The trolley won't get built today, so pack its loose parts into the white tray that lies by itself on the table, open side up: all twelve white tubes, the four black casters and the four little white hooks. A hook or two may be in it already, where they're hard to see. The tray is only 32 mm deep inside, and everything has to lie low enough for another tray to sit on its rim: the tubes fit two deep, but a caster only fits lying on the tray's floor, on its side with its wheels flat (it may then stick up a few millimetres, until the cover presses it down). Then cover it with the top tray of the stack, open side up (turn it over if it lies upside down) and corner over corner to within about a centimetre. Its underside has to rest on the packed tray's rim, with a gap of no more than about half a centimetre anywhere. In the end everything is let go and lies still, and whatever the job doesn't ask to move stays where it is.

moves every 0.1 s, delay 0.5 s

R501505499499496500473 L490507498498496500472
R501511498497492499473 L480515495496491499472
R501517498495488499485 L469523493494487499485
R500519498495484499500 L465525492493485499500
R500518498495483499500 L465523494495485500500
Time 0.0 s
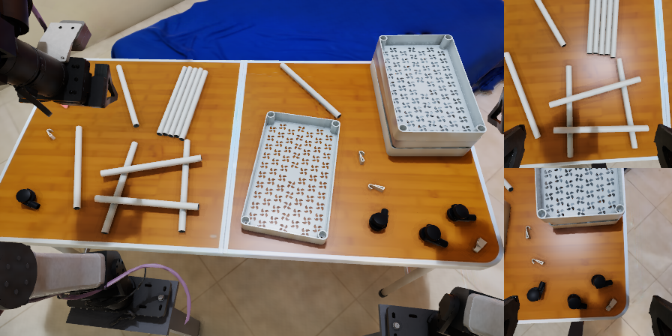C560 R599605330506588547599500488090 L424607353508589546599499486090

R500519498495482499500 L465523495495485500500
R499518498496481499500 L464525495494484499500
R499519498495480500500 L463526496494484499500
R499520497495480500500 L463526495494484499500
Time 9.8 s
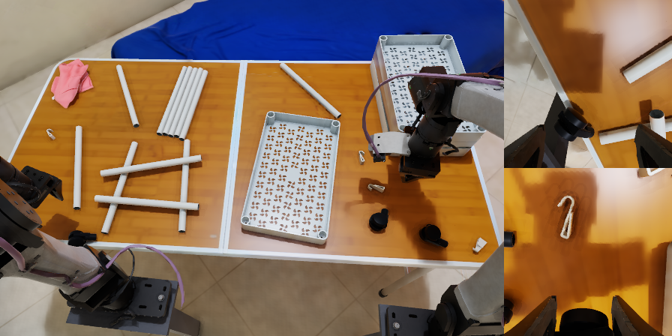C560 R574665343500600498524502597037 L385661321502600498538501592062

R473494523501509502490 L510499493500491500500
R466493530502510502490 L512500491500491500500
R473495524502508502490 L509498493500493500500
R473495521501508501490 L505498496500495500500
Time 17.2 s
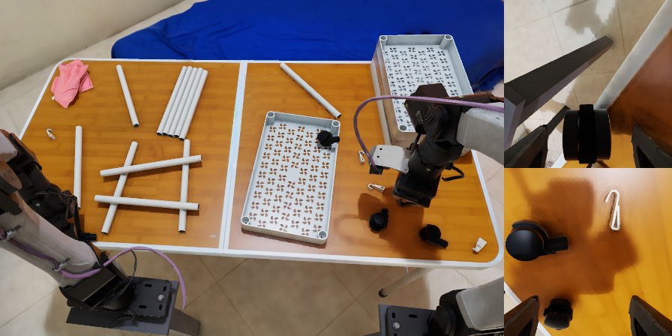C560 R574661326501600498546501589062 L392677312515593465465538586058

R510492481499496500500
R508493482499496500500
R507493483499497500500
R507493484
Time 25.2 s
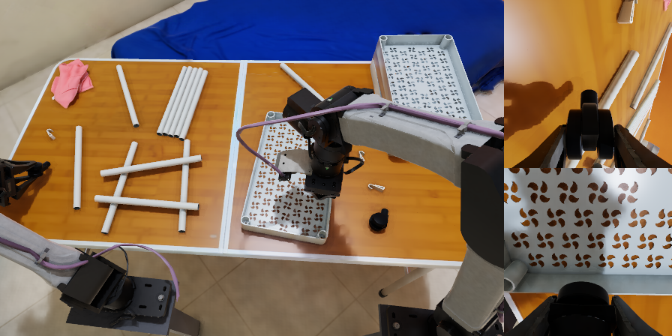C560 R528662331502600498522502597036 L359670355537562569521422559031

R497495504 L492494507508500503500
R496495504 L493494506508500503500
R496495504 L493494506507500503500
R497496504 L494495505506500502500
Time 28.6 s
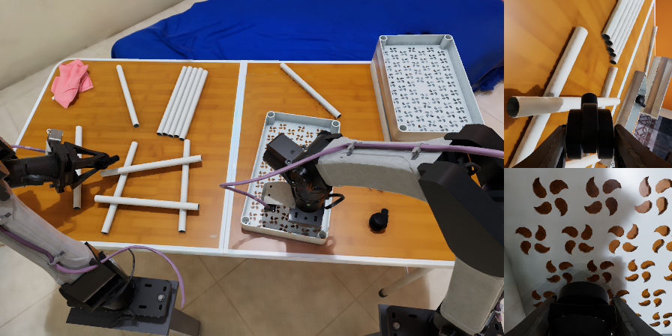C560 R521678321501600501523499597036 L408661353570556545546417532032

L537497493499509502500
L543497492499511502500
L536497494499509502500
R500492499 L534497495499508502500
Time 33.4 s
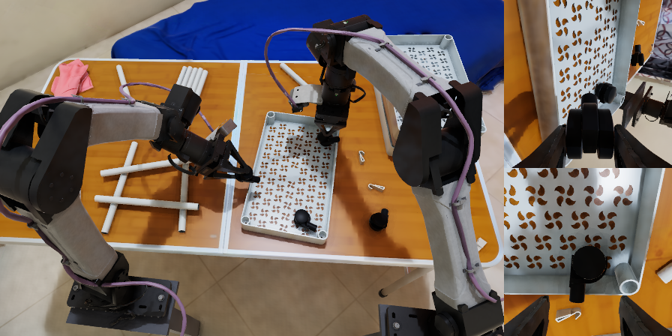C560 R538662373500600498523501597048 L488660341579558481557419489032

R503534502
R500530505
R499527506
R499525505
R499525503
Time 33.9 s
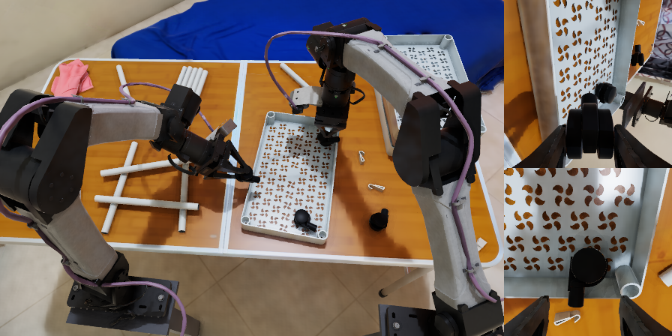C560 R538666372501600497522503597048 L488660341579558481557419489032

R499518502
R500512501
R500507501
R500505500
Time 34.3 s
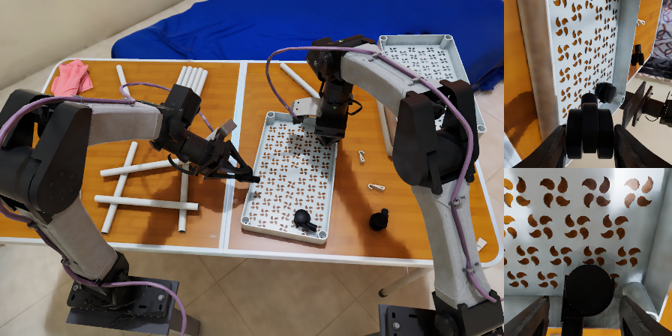C560 R539674373501600498522502597048 L488660341579558481557419489032

R501505499500501500491
R501505499500501500491
R501504499500501500494
hold
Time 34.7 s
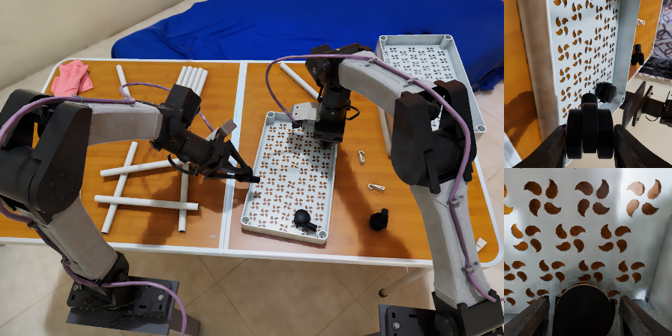C560 R538677373501600499522501597048 L488660341579558481557419489032

hold
hold
R500499500500500500493
R500499499500500500493
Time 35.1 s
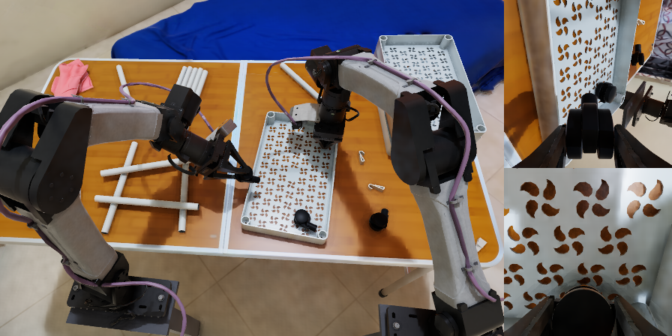C560 R539678373501600498522501597040 L488660341579558481557419489032

R500499499500500500495
hold
hold
R500499499500500500504
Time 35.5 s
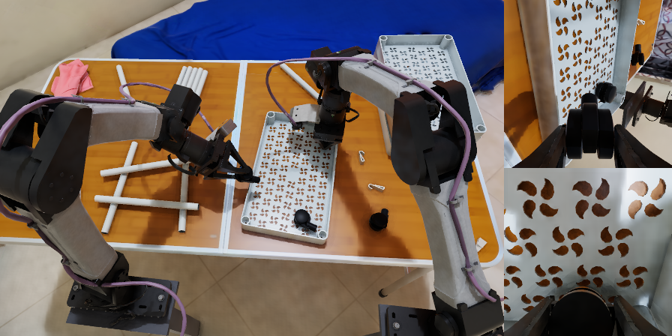C560 R539679373501600499523501597039 L488660341579558481557419489032

hold
hold
hold
hold
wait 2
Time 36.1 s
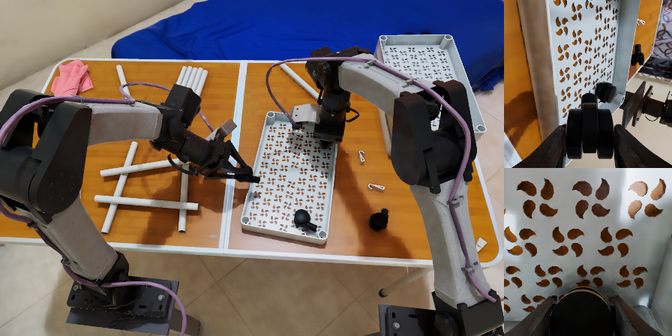C560 R539679373501600499523501597037 L488660341579558481557419489032

R496493501500500504500
R492487502501500507500
R490487503503500513500
R488486505504500519500
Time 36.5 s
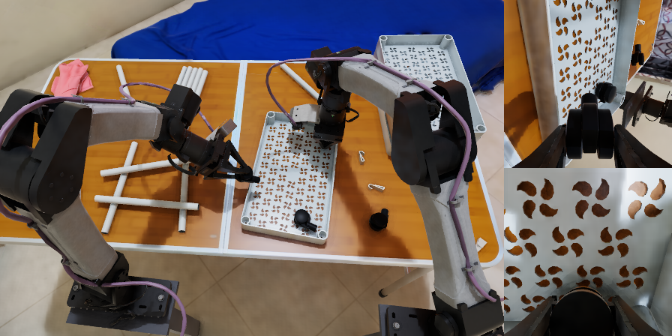C560 R539679373501600499523501597037 L488660341579558481557419489032

R486487507506500524500
R483487512508499528500
R482490514509498528500
R481494514509498527500
R483501513508497520500
R485508512507497515500
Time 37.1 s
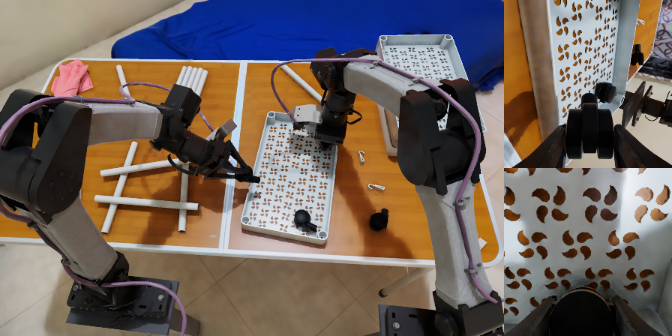C560 R538678372489599499525504597037 L488660341579558481557419489032

R488506511506497509500
R488501511505497507500
R490500509504497505514
R491500506503497505509
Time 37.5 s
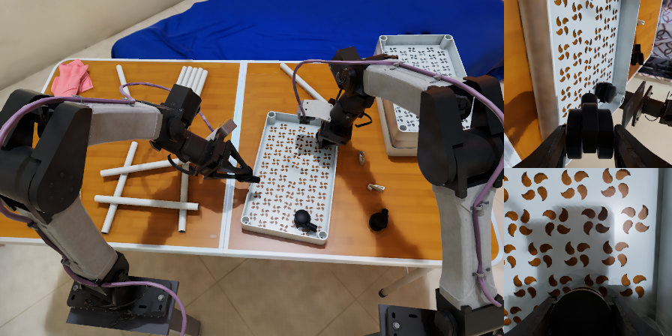C560 R536677373470595504526504597037 L488660341579558481557419489032

R492500506503497505505
R492500506502497504500
R493500505502498503500
R495501504
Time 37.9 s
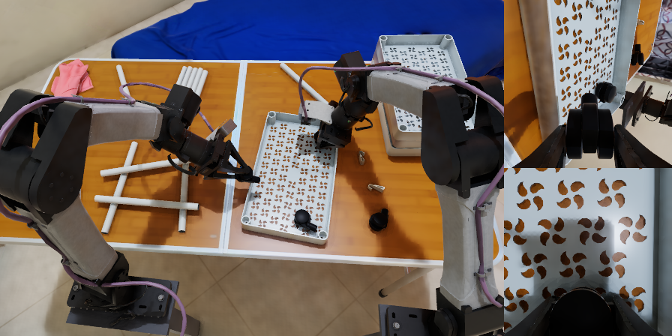C560 R535679374464593507525503597040 L488660341579558481557419489032

R496500504
R498500503
R499499503
R500486502 L512501497
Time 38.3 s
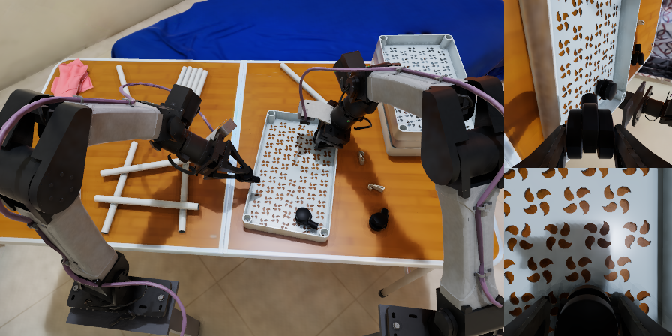C560 R534679374461592507524502597046 L488660341579558481557419489032

R501473502 L523501494
R503462496499504499500 L536502492
R506455489498507498500 L541504492499499500500
R508452484498509498500 L537507495
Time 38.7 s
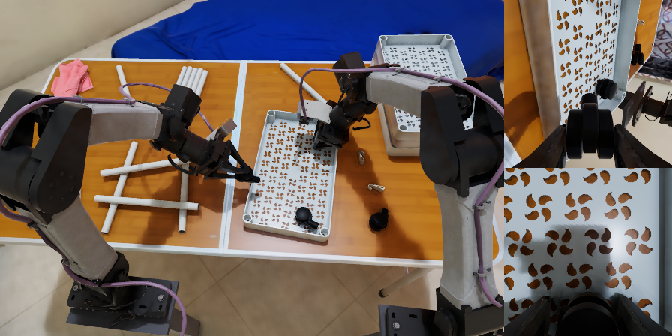C560 R533679375460591508523502597046 L488660341579558481557419489032

R511455482499513497500 L537510497499496502500
R514465478498517495500 L538514498499495503500
R516479474496519494500 L540516498499495504500
R517488473495521493500 L541518501500495504500
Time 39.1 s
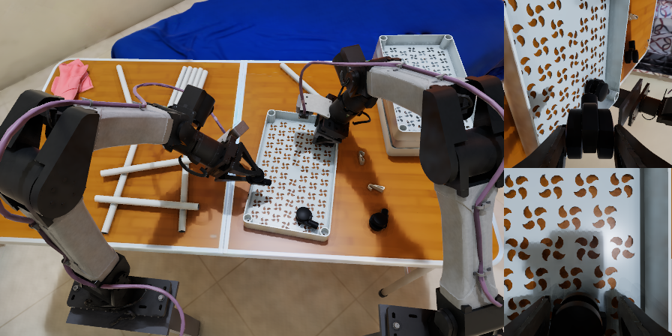C560 R533675376460591508524502597046 L498659337580556478555417486032

R516490473496522493500 L541518505502495503500
R514489477498520494500 L534519507502494502500
R513486480500521494500 L526523507502494502500
R513485483501521494500 L519525508502494502500
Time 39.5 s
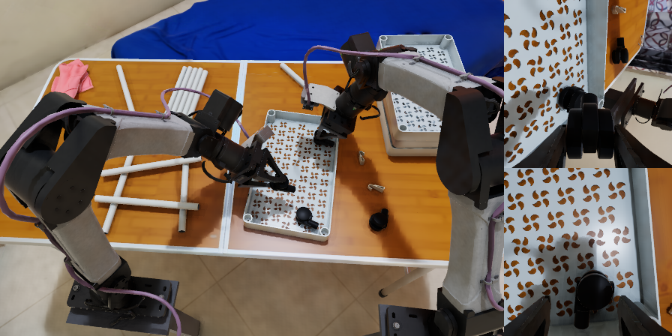C560 R535665372461591511533502594046 L509659333579556476554417486032

R513487483501520494500 L516525509502494502500
R510488487501515495500 L513520509503495501500
R510489489501514496500 L509516509503496501500
R509490490501513496500 L507513509503496500500
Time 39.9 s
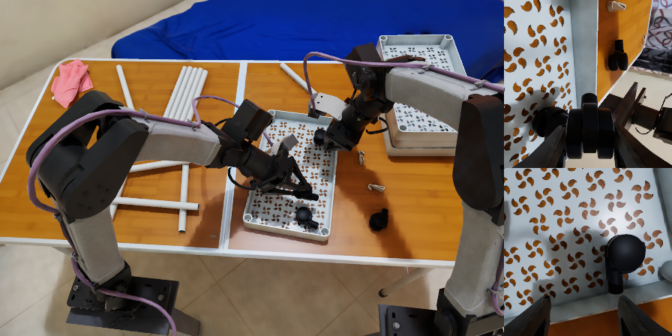C560 R539665364468594510549507587046 L521663330578557475555418487032

R510490488501512496500 L505514509503496501500
R509489488502511496500 L504515507502496501500
R508488488502510497500 L504516506502497502500
R508489489502510497500 L503516505502497502500
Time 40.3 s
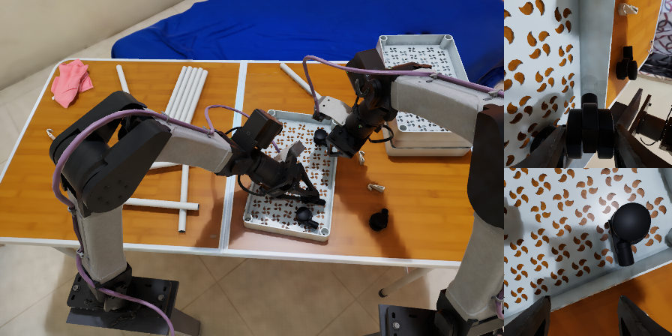C560 R541664359474596513563507577046 L525668329578557476556418488032

R508489490502510497500 L503516505502497502500
R507490493502507497500 L502514505502497502500
R505491495502505497500 L502513506502497502500
R504491496502504497500 L501512505501497502500
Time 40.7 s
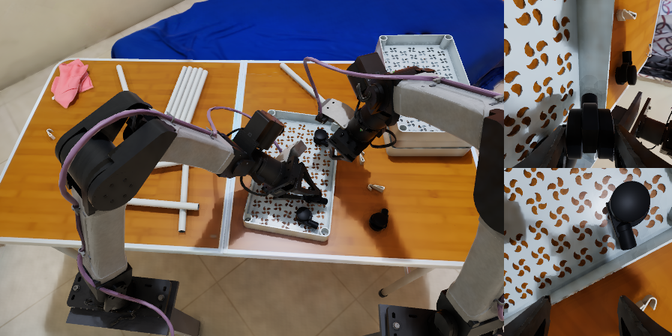C560 R543664356477596513569507572046 L526669330579557477555418488032

R504491496502503497500 L501512505501497502500
R504491496502503498500 L501512505501497502500
R505491496502502498500 L501512505502497502500
R504492496502502498500 L500510504501497502500
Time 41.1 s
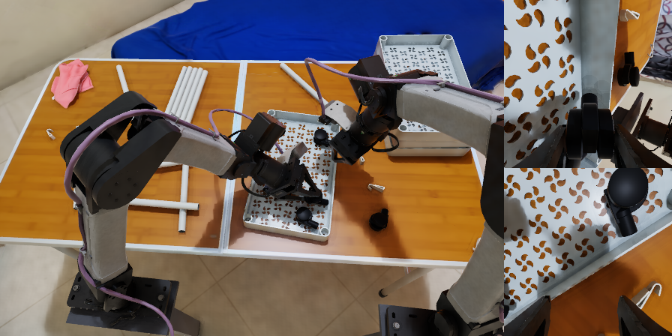C560 R544664354479597514574506567046 L526670330579557477555418487032

R503495496 L500506503
R502499497 L500502502
R501502497 L499502500
R501502499 L499502499
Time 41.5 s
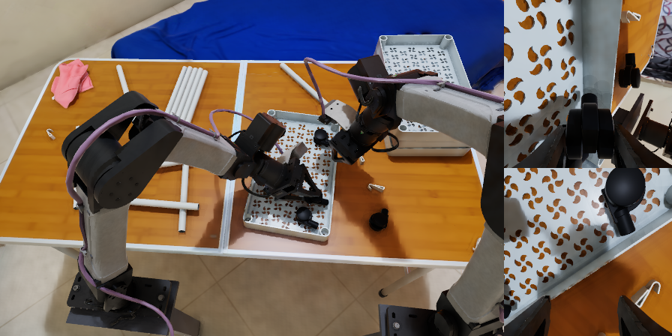C560 R544663354480597515575505566046 L527671330579557477556418488032

L498502498
L498502498
L498502498
L498502498
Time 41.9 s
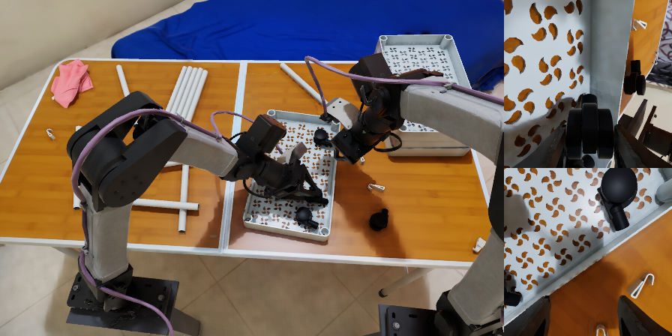C560 R545661353481597517576503565046 L527672331579558480557418488032

L498502498
L498502498
L499502498
L498502498500500501514
L498502498500500501508
L499501499500500501510
hold
L501498501
L501498502
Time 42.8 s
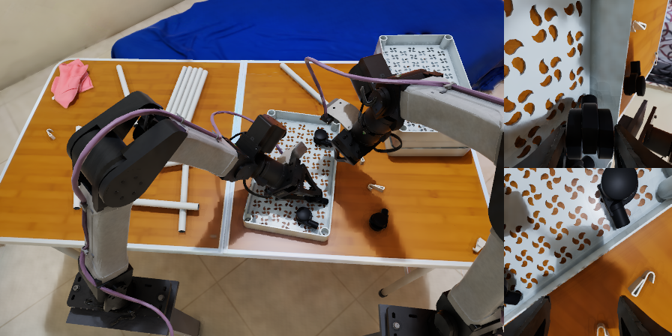C560 R545661353482597517576503565046 L527672331579558480557419488036

L501498502
L502497502
L502497502
L502497502
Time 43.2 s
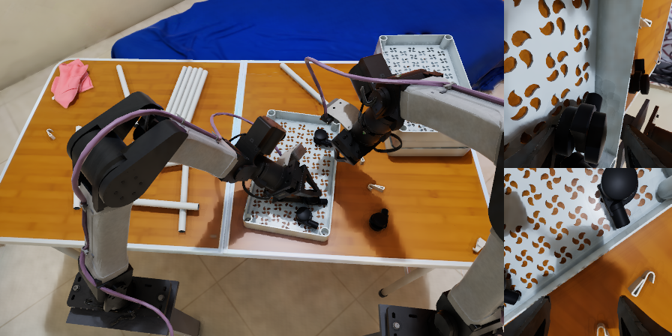C560 R545661353482597517576503565046 L526673331578559480558419488046

L500497503501501501500
L497497503502501504500
R503500493499504500517 L494498503502500506500
R506500487498508499517 L490499503502500508500
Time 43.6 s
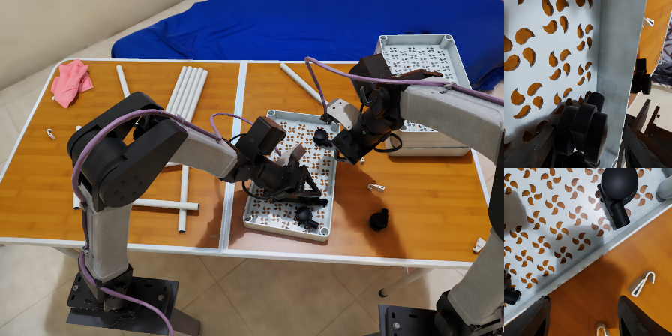C560 R545661353482597517576503565046 L526674331578559480558419489046

R512499475496514497510 L487497503503500509500
R516494468496519496500 L487495504504500510500
R519489464496523495500 L484495503504500511500
R520489462495525494500 L484494504504500511500
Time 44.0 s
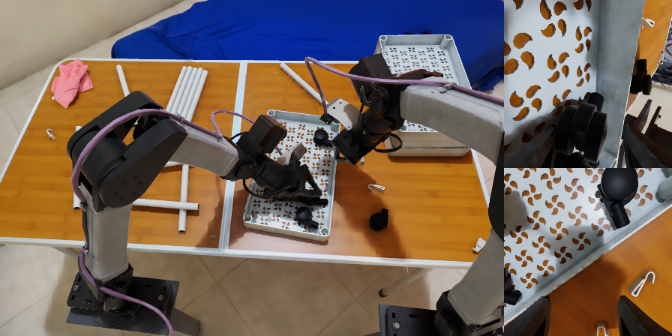C560 R545661353482597517576503565052 L526674331576562480560421488046

R522492461494526494500 L487481503503500508500
R523495459492527494500 L491468502502500505500
R523495459492526494500 L482463505503504505500
R522495461492526494500 L471463508505509506500
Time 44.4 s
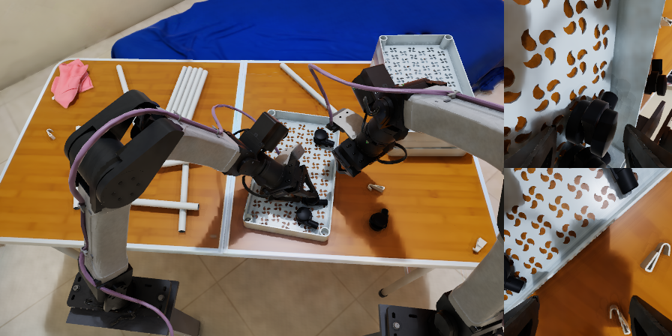C560 R548662344486598513584505553062 L523675332570569481568428486046

R518496469494520495500 L468474507504509506500
R517496470495519495500 L458486505503512509500
R518497470495519495500 L453493501503515510500
R517497472495517495500 L457494501503515509500
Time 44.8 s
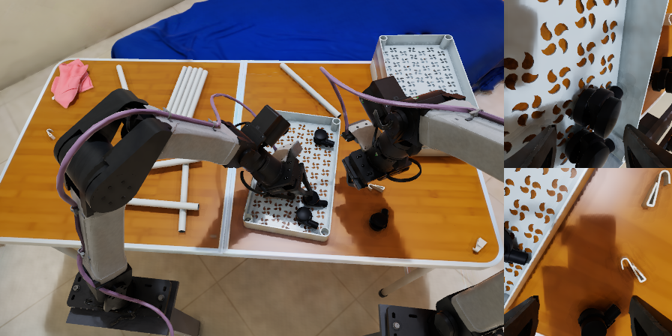C560 R553660333492599509595505532062 L521669332564574481572433483046

R515496476496515496500 L455494503504516509500
R514497480496513496500 L454493502505518509500
R512498482497510496500 L458494501504517509500
R510498487498507496500 L455495502504517509500
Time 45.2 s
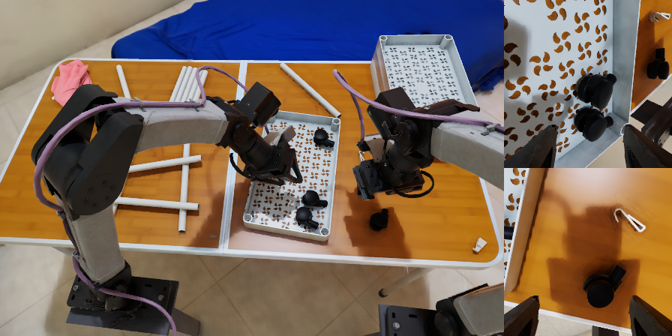C560 R557659325495600504599504515062 L513664336559578480574437474046

R509498491499505497500 L452496501505518510500
R508498494499503497500 L456497500504516509500
R507499495500502497500 L453497501504517510500
R507499495500502497500 L453495502505518509500
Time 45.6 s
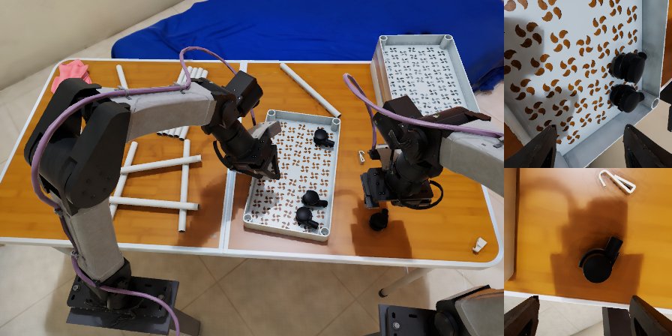C560 R559659319497600500600503502062 L499662340548584476573446459046

R507499496500502497500 L457494503504517508500
R506498496 L454494503505517508494
R505499498 L453494502505518509494
R503500499 L457494501505516508500
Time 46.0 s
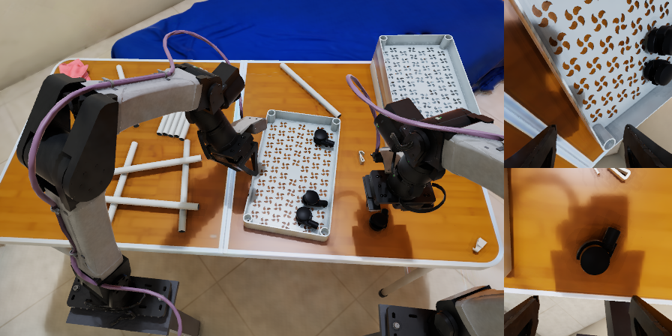C560 R559659317497600499600503499062 L487662343538589475570454445046

L455492502506517508500
L454489504507518507500
L458488503507516506500
L456489503507517506500
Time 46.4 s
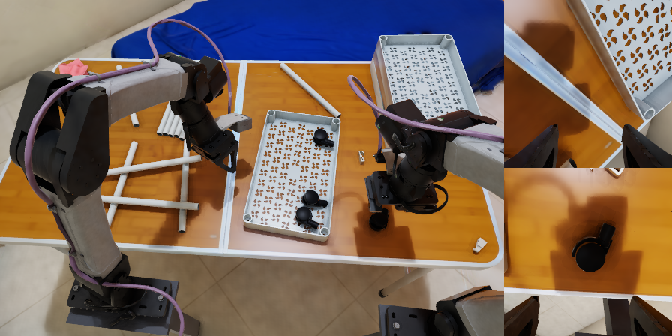C560 R561658317499600499600501498062 L475662346528593475563463432041

L454490503507518507500
L458492500506516506500
L455493499506517506500
L455493498506518506500
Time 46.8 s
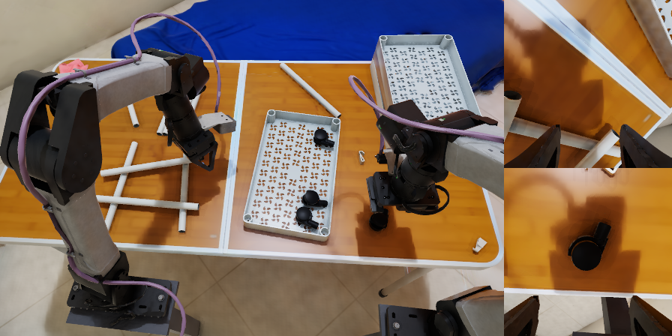C560 R561658316500600499600500497062 L463661349518596479554472421040

L459494499506516506500
L463495500506515505500
L468496499505514504500
L472496499505513504500
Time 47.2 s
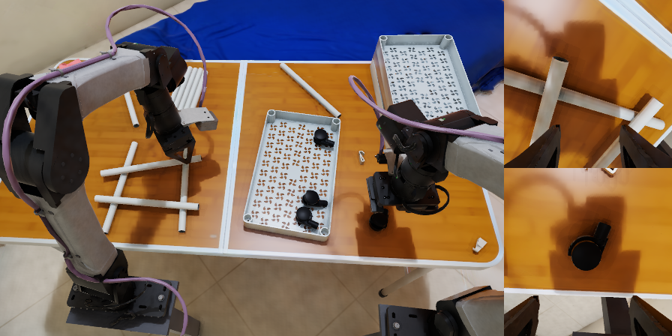C560 R561658316500600499600500497062 L451659353511598486542482411040

L475496498504511503500
L481496497503509503500
L484496496502507502500
L486497495502505502500
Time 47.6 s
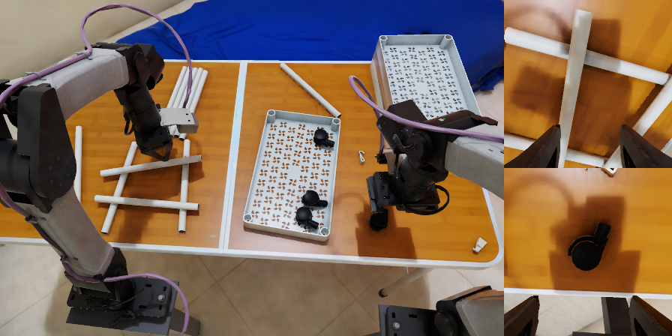C560 R561658316500600499600500497062 L439659356504600491530490405040

L487497494501504501500
L487497494501503501500
L488497495501503501500
L489497494501503501500
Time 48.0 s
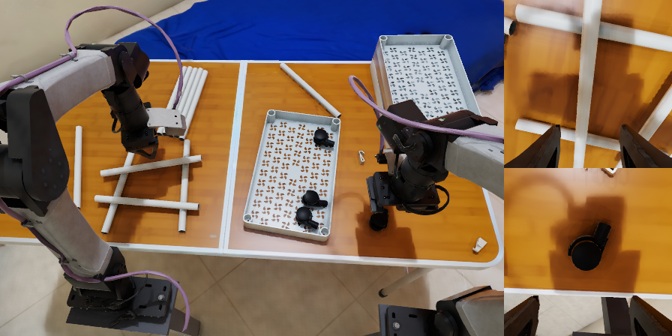C560 R561658316500600499600500497062 L433658358501600496520496402040

L492497493
L495497492
L496498492
L497498491
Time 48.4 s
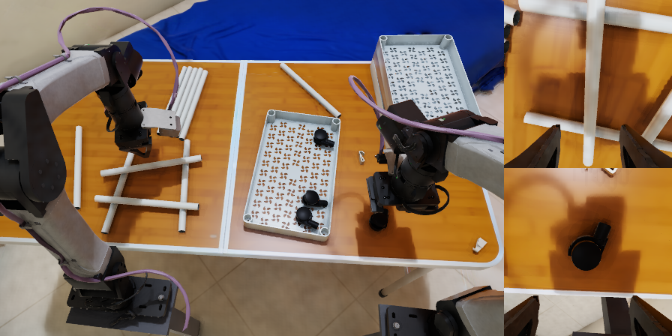C560 R561658316500600499600500497062 L430658359500600498516498401040

L497498491
L497498491
L497498493
L498499495
